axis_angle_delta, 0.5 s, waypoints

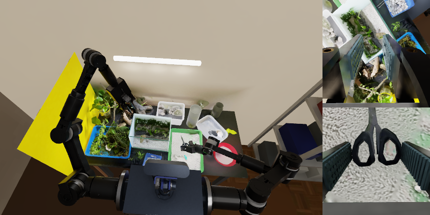R 411 -161 30, 43 27 -86, 31 -94 -14, 62. L 413 215 519, 0 -26 -97, -79 59 -16, 25. Camera -118 14 1315, 57 3 -82, 7 -100 1

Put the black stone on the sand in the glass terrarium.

right position: 0.3 0.0 1.2; rotation: 0.21 0.26 0.94 0.3; gripper: 8.1
left position: -0.1 -0.4 -0.2; rotation: 0.18 0.13 -0.98 0.4; gripper: 2.6
